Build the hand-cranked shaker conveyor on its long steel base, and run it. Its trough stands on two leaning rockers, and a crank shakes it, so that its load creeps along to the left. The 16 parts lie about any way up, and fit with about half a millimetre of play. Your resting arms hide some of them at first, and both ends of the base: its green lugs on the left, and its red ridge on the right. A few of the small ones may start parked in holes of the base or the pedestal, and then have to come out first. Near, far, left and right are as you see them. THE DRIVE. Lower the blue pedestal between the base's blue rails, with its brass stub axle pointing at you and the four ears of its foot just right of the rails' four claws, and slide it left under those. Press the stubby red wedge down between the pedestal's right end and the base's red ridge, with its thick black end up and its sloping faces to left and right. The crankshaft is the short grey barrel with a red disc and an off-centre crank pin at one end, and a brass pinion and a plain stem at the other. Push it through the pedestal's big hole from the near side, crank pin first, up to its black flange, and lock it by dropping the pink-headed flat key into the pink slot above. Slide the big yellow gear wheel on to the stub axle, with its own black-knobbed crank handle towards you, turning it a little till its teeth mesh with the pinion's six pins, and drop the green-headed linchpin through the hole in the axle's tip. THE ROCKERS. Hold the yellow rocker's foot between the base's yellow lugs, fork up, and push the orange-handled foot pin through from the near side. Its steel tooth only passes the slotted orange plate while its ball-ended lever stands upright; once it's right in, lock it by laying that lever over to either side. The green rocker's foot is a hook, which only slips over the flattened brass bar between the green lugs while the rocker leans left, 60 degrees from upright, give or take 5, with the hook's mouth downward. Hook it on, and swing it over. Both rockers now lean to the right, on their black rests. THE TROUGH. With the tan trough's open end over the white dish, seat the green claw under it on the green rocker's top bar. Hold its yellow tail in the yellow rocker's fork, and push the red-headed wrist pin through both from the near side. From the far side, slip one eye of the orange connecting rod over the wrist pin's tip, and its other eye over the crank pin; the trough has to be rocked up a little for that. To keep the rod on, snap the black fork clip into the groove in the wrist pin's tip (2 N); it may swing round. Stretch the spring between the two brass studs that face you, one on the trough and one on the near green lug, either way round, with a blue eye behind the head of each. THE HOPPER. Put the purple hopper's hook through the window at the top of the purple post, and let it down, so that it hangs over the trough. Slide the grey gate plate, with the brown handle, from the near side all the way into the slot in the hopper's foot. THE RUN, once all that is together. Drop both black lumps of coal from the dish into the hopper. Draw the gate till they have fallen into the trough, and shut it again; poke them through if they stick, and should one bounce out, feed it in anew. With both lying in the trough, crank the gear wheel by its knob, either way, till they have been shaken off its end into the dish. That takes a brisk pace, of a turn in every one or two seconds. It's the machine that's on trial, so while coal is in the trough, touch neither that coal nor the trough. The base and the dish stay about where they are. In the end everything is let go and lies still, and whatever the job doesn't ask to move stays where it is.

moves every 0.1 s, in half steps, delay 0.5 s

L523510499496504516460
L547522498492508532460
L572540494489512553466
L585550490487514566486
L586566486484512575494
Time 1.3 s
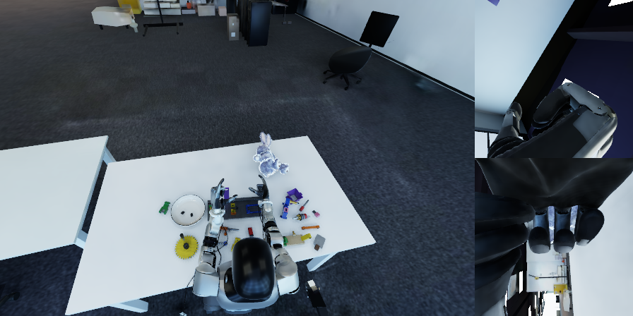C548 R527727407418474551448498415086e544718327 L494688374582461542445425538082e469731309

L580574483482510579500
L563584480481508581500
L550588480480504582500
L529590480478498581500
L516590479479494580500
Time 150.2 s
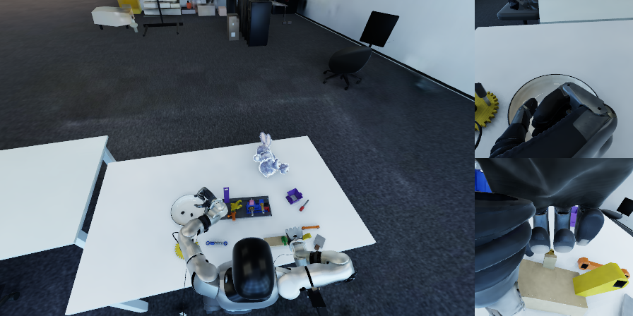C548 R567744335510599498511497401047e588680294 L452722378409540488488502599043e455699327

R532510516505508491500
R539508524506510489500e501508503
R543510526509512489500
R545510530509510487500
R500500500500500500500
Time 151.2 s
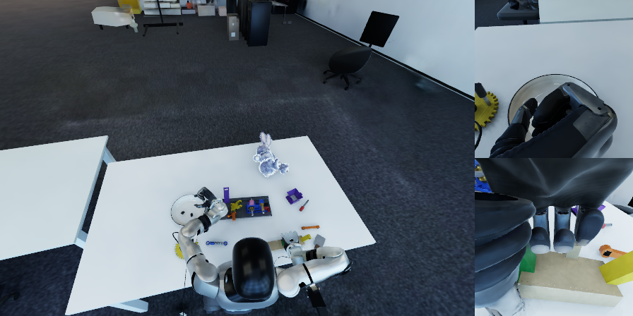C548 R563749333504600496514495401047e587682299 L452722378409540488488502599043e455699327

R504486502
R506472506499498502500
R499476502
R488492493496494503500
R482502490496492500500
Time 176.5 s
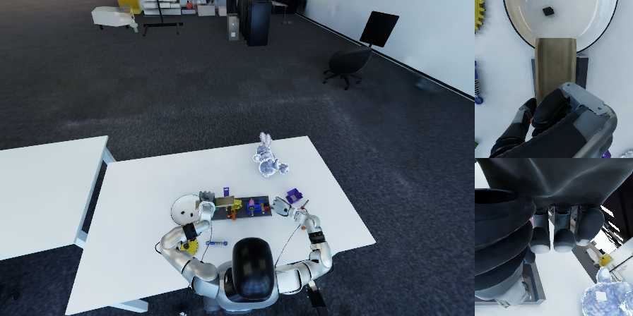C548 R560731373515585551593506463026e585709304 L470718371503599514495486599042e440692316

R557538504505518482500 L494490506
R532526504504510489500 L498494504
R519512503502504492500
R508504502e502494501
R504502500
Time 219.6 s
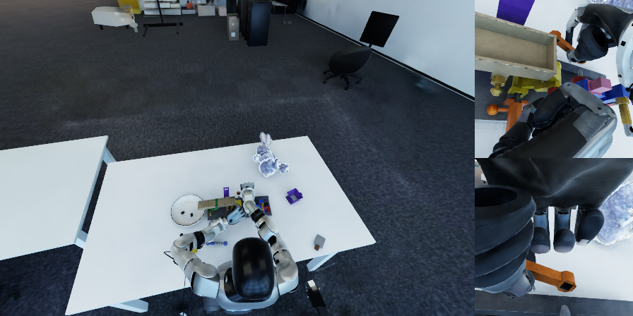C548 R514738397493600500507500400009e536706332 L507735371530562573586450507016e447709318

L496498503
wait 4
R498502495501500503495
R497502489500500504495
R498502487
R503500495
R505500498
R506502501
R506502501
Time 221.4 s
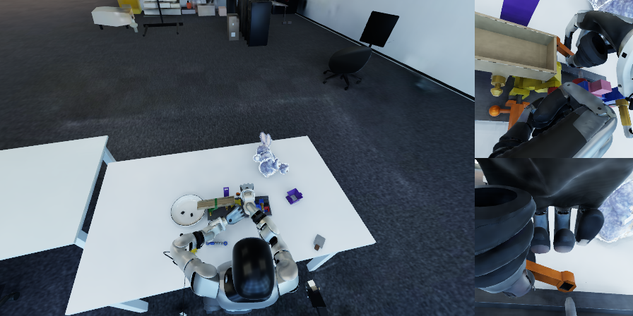C548 R513738395491600499507500400009e538708331 L507734371529562573586450507016e447709317

R501500494
R500498491
R497496489
R498496492
R497498496
hold
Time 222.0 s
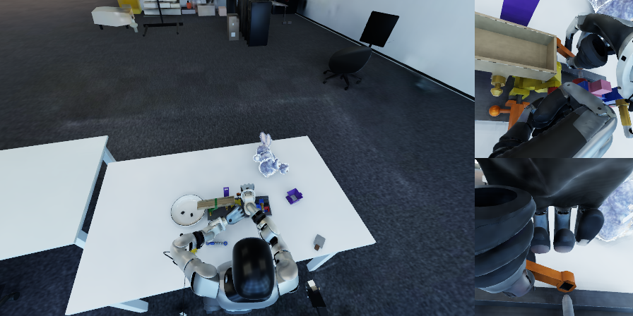C548 R514739394490600499507500400009e539709331 L507734371529562573586450507016e447709317

hold
hold
R500500496
R500500491
R501498487
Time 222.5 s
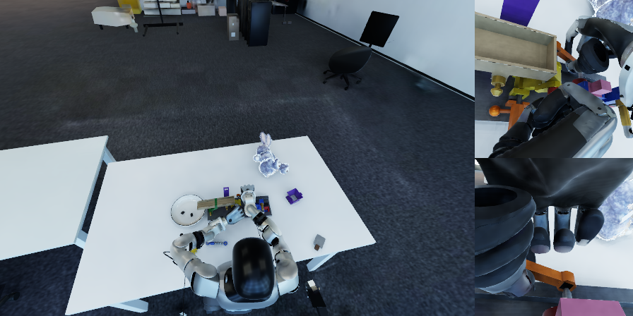C548 R514739393490599500508501400009e540711331 L507734371529562573586450507016e446709317

R501498487
R501498487498500499495
R501498489
R501498487
R502500488
R501498487499500502495
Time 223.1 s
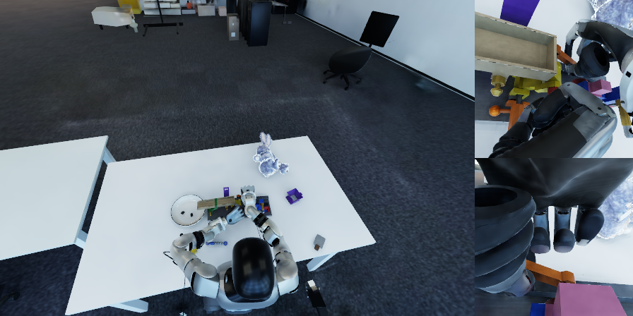C548 R514739391490599500508500400009e542712330 L507734371529562573586450507016e446709317

R501500487
R500498491
hold
hold
hold
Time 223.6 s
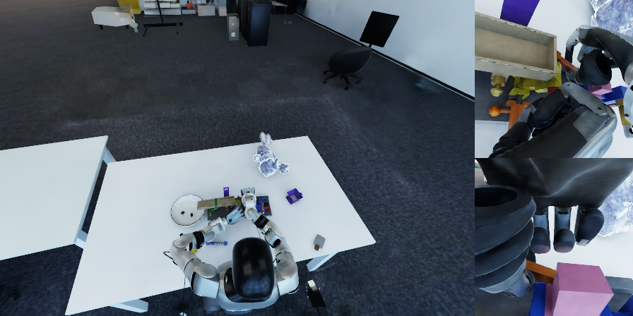C548 R514739388490600498508499400009e543713330 L507734371529562573586450507016e446709317

R500500500497500501520
R500500500497500501520
R500500500499500502513
hold
hold
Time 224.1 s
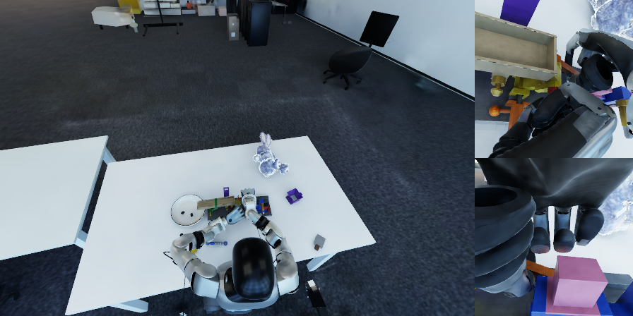C548 R514739387490599498508499400010e544714329 L507734371529562573586450507016e446709317

hold
hold
hold
hold
hold
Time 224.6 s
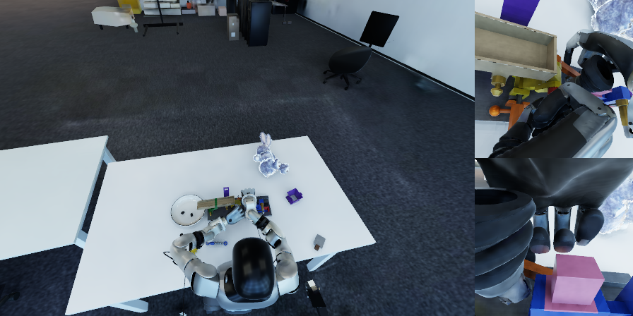C548 R514739387490599498508499400021e544714329 L507734371529562573586450507016e446709317

hold
R500486500
R500474500
R500456500
R500448500
R496440511515490490496
R491438525531480481500
R477424533549466472500
R466412536559456468500
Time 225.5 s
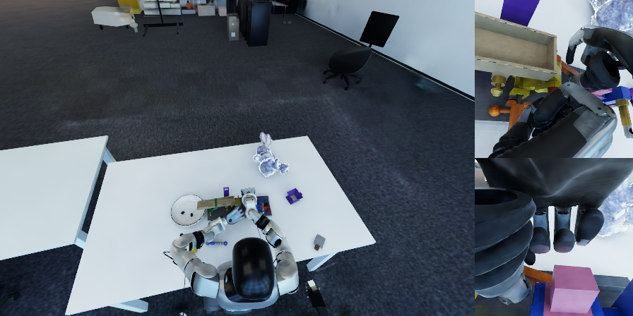C548 R514735387489599498508499400021e545712330 L507734371529562573586450507016e446709317

R453400527564450467500
R446398518564446467500
R436400504561444468500
R431404492560442467500
R427414476557440467500
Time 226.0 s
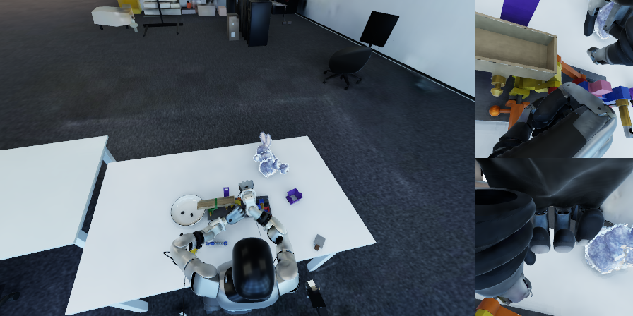C548 R511720392499598520526520406021e546707332 L507734371529562573586450507016e446709317

R425420466555438466500
R424434451551436466500
R427444442549436465500
R434464429544434462500
R436474421540432460500
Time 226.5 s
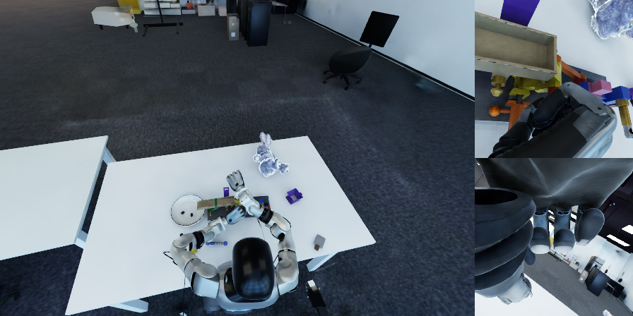C548 R497699393502578563568545442021e548700334 L507734371529562573586450507015e446709317

R447494414535432458500
R454510409531432456500
R473532408524432452500
R485544407519434449500
R509562409512436445500e512480495
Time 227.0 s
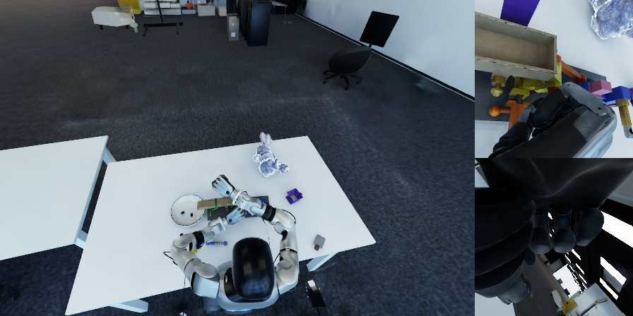C548 R481687379481553582594534500021e551692334 L507734371529562573586450507015e446709317

R522572410507438442500e509482496
R548582417497442439500
R566584422492446436500
R589592430480454432500
R601590437474460431500
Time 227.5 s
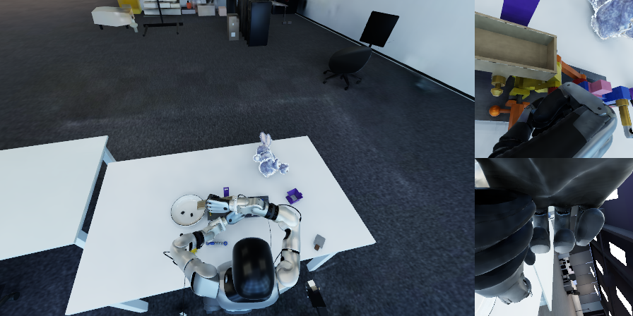C548 R475694357456551574584495553021e553684334 L507734371529562573586450507015e446709317

R614584446465472431500
R621578450459478429500
R626574453452490430500
R629570457446498432500
R620572461444508435500
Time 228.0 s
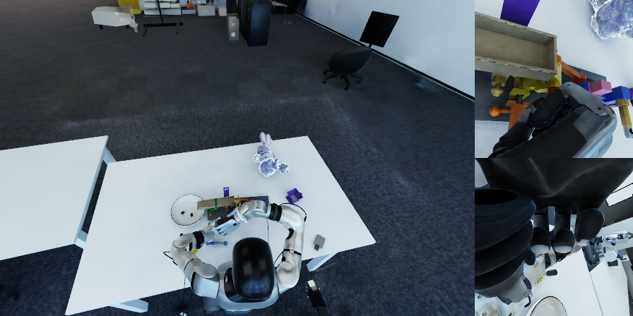C548 R489713339460577549545470584021e556680332 L507734371529562573586450507015e446709317

R612576463444514440500
R589574471455518450500
R570568477465516460500
R548556483475512470500
R536548488480508478500e488516505
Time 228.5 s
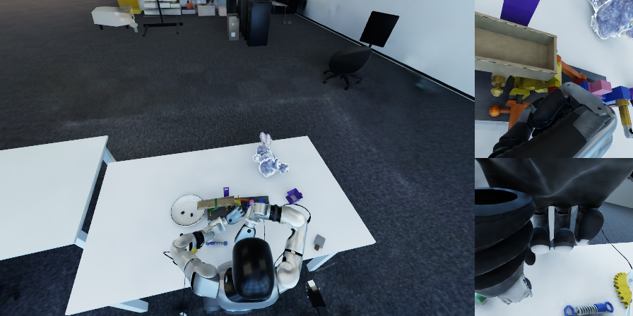C548 R516729327502599513522486597021e557680332 L507734371529562573586450507015e446709317

R521530495491506488500e489504503
R509516500496504495500
R500504500
hold
R496500503
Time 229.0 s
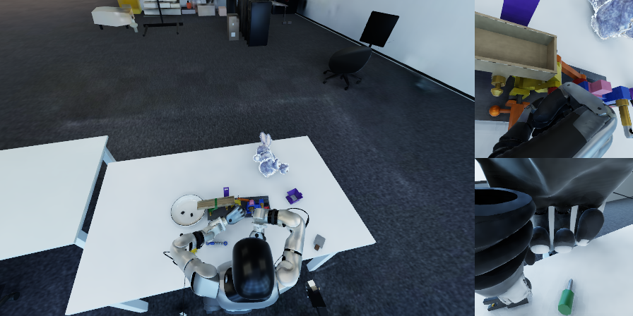C548 R531742321531594485529505596021e557687333 L507734371529562573586450507015e446709317

R496500503
hold
hold
hold
hold
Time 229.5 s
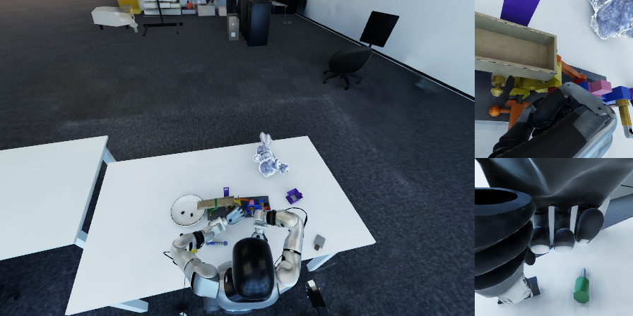C548 R532744321533593484530506595021e556688333 L507734371529562573586450507015e446709317

hold
R502506501
R503512499
R504518497
R505518498
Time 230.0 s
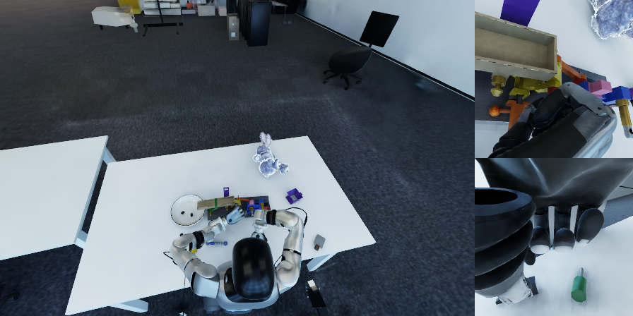C548 R532744321533593483531506595021e556688333 L507734371529562573586450507015e446709317

R505518498e497498501
R507518499e496496500
R506518497
R507518495
R507518495
R505514496
R505508498
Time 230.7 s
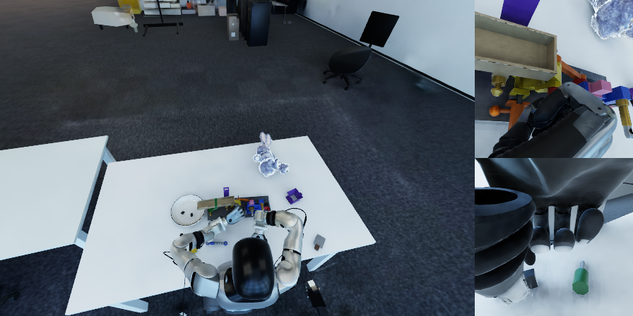C548 R532747321533593484530506595021e556689333 L507734371529562573586450507015e446709317

R504504500
R503504499
R503504499
R503502499
R503502499
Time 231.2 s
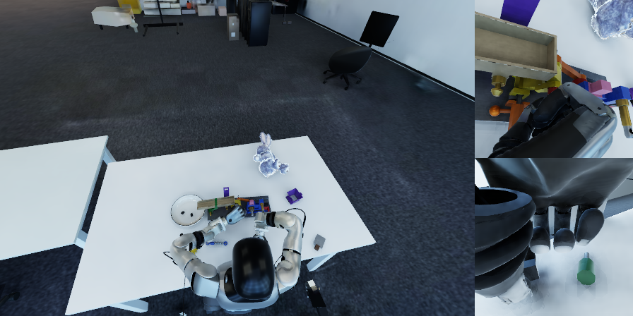C548 R533750320532593483531506595021e555690333 L507734371529562573586450507015e446709317

hold
hold
hold
R500500500
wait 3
R501500498500500500494
R501500498501500498494
hold
hold
R499500497500500500487
R498500499499500502487
R498498499499500502494
R497498501499500502494
R500498500500500500494
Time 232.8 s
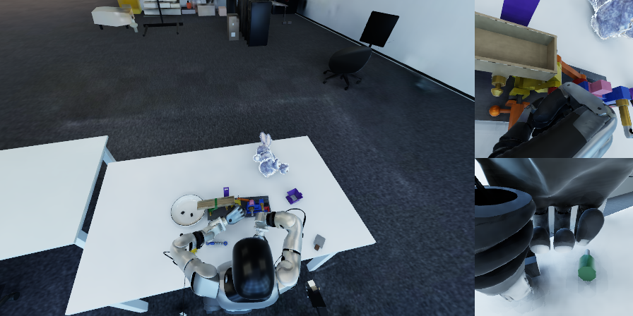C548 R533750320533593484531505595015e556690333 L507734371529562573586450507015e446709317

R499486502
R499474502
R500454500
R501442498e504450493
R499458497e501462494
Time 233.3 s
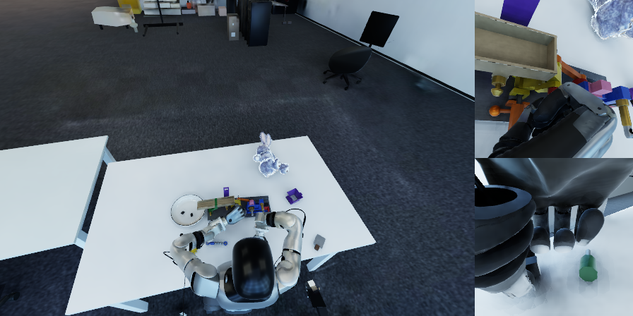C548 R533750320533593484531506595010e556689333 L507734371529562573586450507015e446709317

R500482496
R500498496
hold
hold
hold
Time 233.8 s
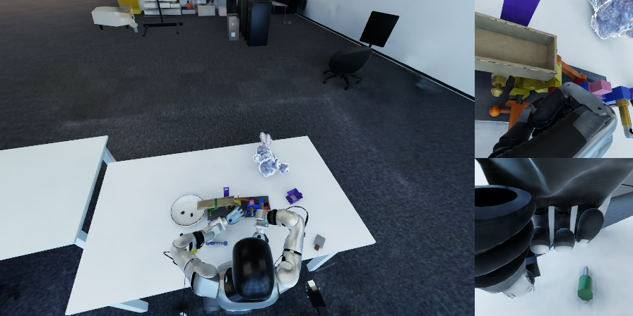C548 R533742320533593485530505595010e556684333 L507734371529562573586450507015e446709317

hold
R478478511509500512494
R459454521520498522494
R423432535537496541494
R402422542547496551494
R383420550554500559494
R375422557557504563494
R372420562558512564494
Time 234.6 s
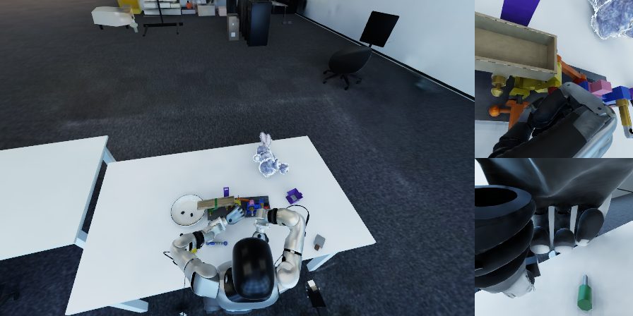C548 R531738322529595488530502595010e556680332 L507734371529562573586450507015e446709317

R373416569556518565494
R381408576551528565494e498508504
R385402580548534566494e493516508
R398392585542542564494
R410384589537548566494
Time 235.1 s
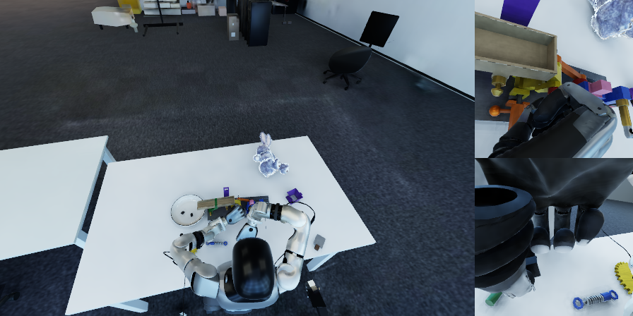C548 R506722334486594531537476590010e557672329 L507734371529562573586450507015e446709317

R431384597528558566494
R447386601522564567494
R470394604513568564494
R488400605506570563494
R513416605497572560494
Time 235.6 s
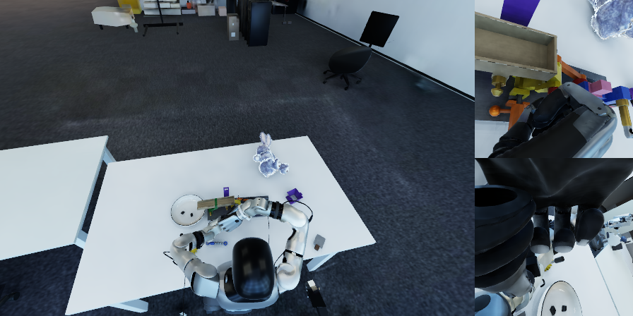C548 R486705350465569563567472568010e556673330 L507734371529562573586450507015e446709317

R528430602493574558494e482538513
R547452597483574555494e483542514
R557464591482574554494
R570482584477576549494
R572502576472574546494
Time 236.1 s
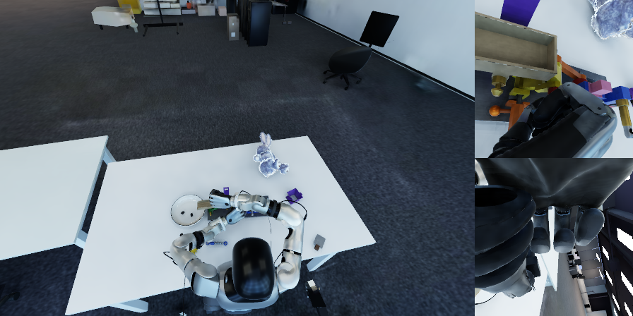C548 R479687371477550584597503525009e553678332 L507734371529562573586450507015e446709317

R577526563466572545494
R577542554461568545494
R575562539457566545494
R571574528455566544494
R566590513454564543494
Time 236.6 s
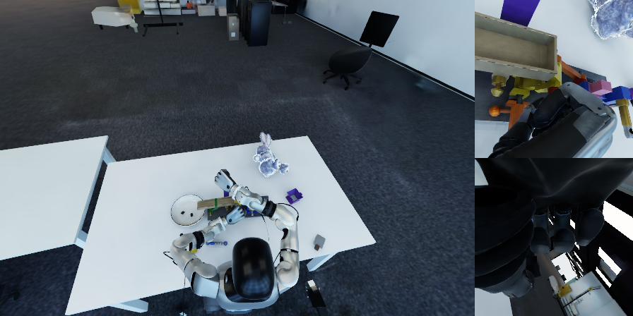C548 R492686392507564577585537462009e548687334 L507734371529562573586450507015e446709317

R560600503452562542494
R550608489451560539494
R541610479452558537494
R528596474459548532494
R522582473465540526494
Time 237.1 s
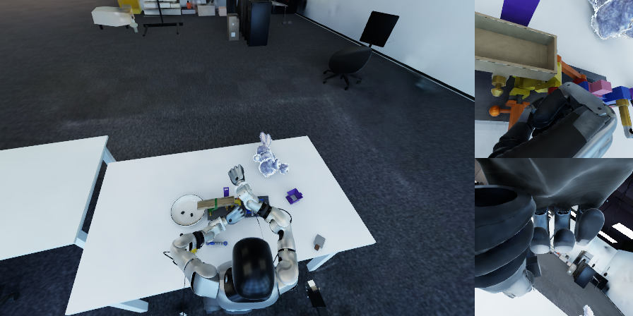C548 R507704398514589543542534416009e544696334 L507734371529562573586450507015e446709317

R513562477475530520494
R507550479481522514494e484526491
R502526488491512509494
hold
R500488504
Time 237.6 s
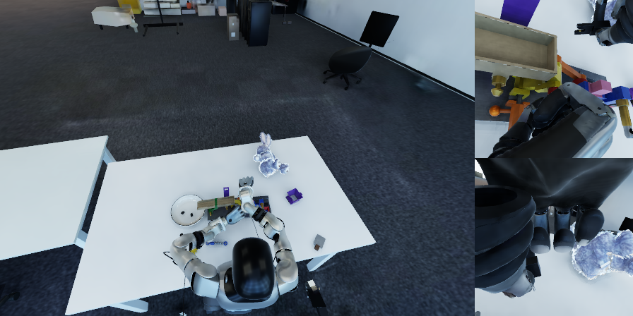C548 R515726394502600509503509401009e540703333 L507734371529562573586450507015e446709317

R496490503
R496492503
R496492503
R497494501
R497494501
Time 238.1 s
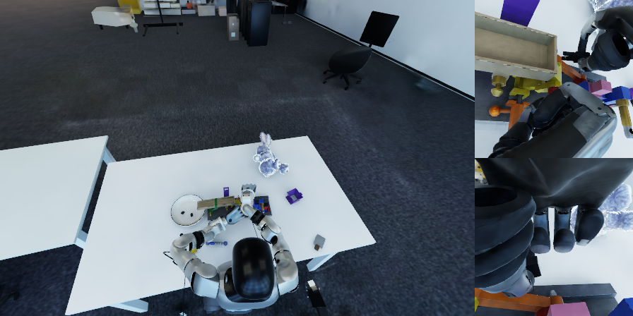C548 R516733391495600500493499400009e538707332 L507734371529562573586450507015e446709317

R497496501
hold
hold
hold
R495502497503500499494
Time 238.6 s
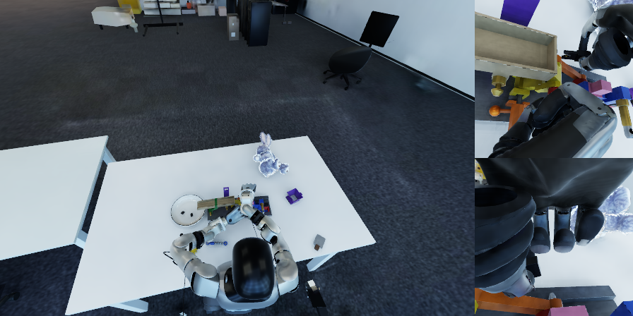C548 R516732391496600501493501400009e538707332 L507734371529562573586450507015e446709317

R490504497505500496494
R489504496506498494494
R495506497
R501506498
R501506498
R501506498
R501506498
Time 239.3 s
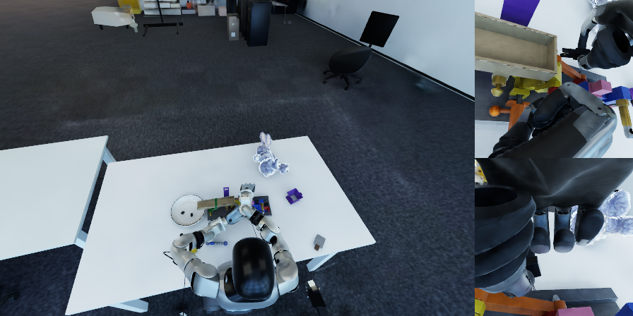C548 R514732391497600504494503400009e537707332 L507734371529562573586450507015e446709317

R501504498
hold
hold
hold
hold
R498502499
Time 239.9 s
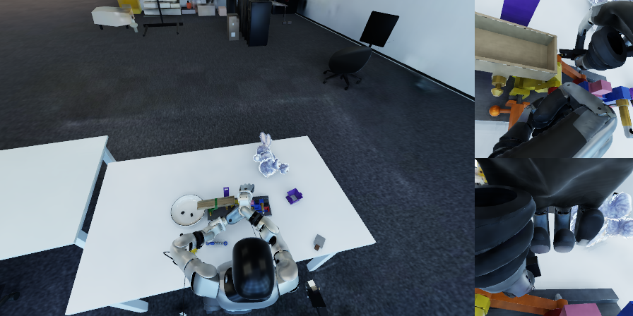C548 R514732391498600504494504400009e537707331 L507734371529562573586450507015e446709317

R495504497
R492506498
R492506498
R494504499
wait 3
R496500500
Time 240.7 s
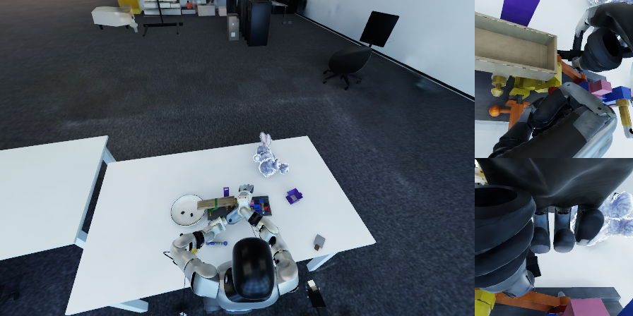C548 R513733390498600504494504400009e536707331 L507734371529562573586450507015e446709317

R493502501499498502494
R491502500
R489502499
R489504499496496503494
R488504498498496504494
R500500500500500500494
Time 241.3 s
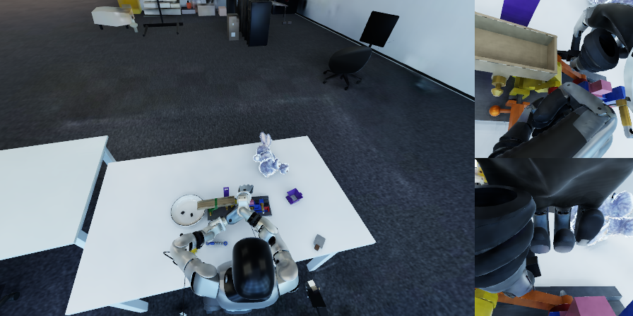C548 R512733390498600504494504400009e536707331 L507735371529562573586450507015e446709317

hold
hold
hold
R496500498497496501494
R495500497496494503494
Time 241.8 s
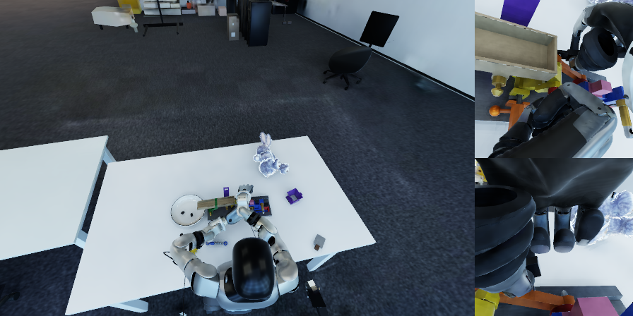C548 R512733390498600504493503400009e535707331 L507734371529562573586450507015e446709317

R492500498496494503494
R490502497
R488504498
R486504497
R488502498
R494500499
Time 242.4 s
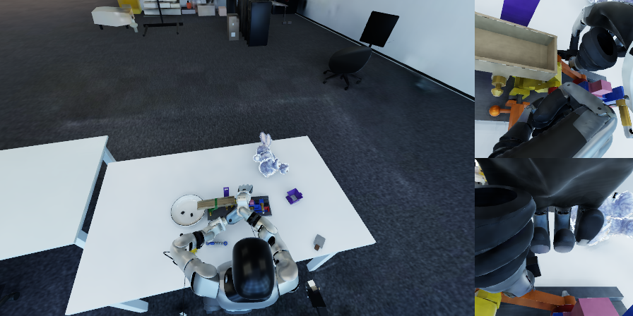C548 R512733390498600503495503400009e535707331 L507734371529562573586450507015e446709317

R496500498
R495500497
R494500499
R496500498
R496498498
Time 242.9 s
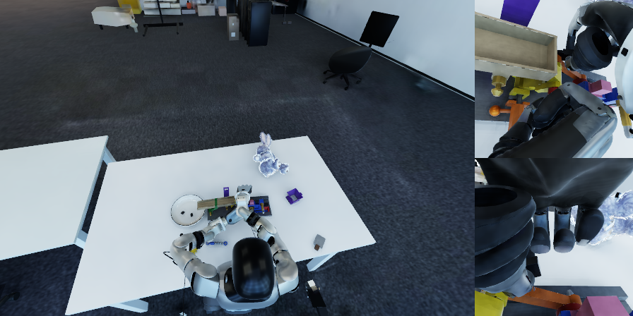C548 R511734390498600503495503400009e534707331 L507734371529562573586450507015e446709317

R496498498
hold
R496500500499498502514
R498500499499500502514
R498500499499500502510
R504498502
hold
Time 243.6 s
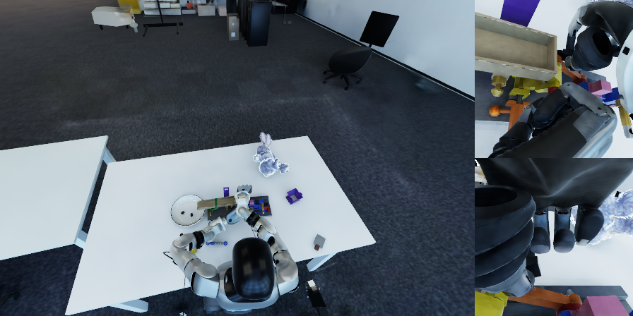C548 R511734390497600503495503400009e534707331 L507734371529561573586450507015e446709317

hold
hold
hold
hold
hold
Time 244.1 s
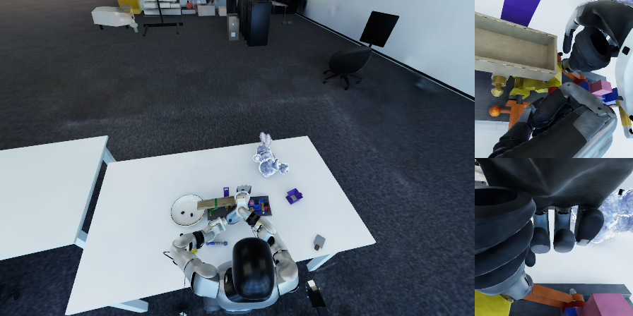C548 R510734390496600501496501400015e534707331 L507734371529562573586450507015e446709317

hold
hold
hold
L500500500500500500516
L500500500500500500516
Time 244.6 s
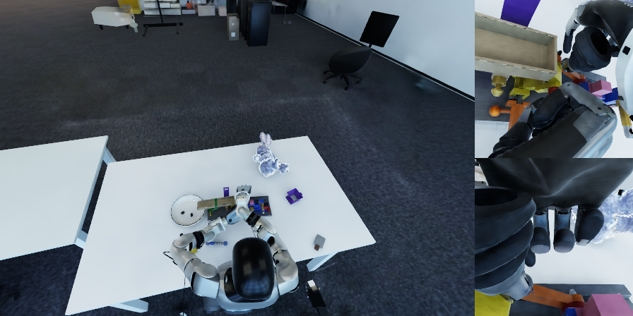C548 R510734390496600502496502400015e534707331 L507734371529562573586450507015e446709317

L500500500500500500511
hold
hold
hold
hold
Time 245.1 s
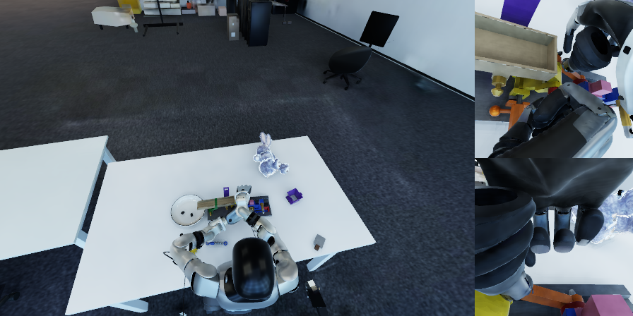C548 R510734390496600502496502400015e534707331 L507735372529562573586450508022e446709317

hold
hold
hold
R505490503
R513480505
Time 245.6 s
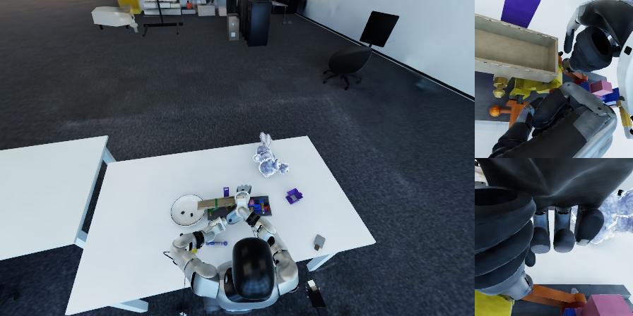C548 R510734390496600502496502400016e535707331 L507735371529562573586450508023e446709317

R519468506
R518460505
R513452505
R508446502
R501448498 L503502486
R497454496 L505504471
R496474495 L509506455
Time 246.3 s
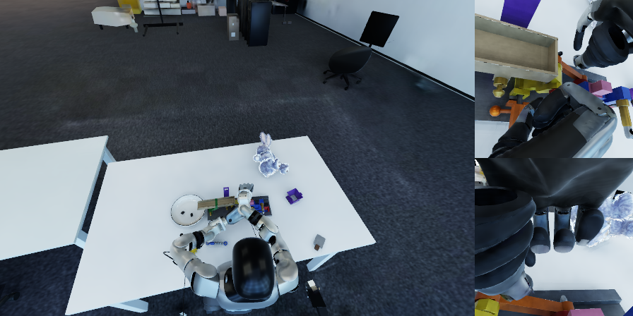C548 R514729391497600502495502400016e537705332 L507734371529562573586450507023e446709317

R496488498 L514508446
R496498498 L506488455496498498496
L498466467493496496500
L476460473481488494500
L462460474469480490500
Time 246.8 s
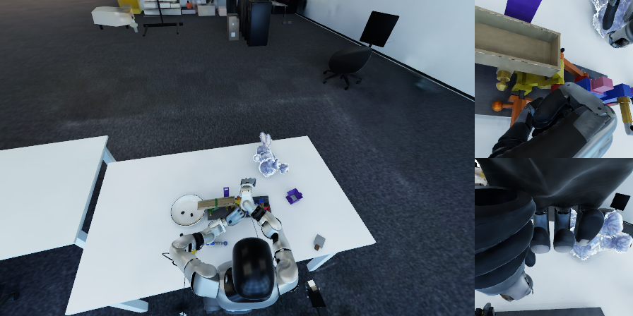C548 R515719392497600503495503400016e539700334 L507735367528562573586450509023e445708315

L437486465448470487500
L421508457434464484500
L414532445425462479500
L416542440422462475500
L426546432423464469500
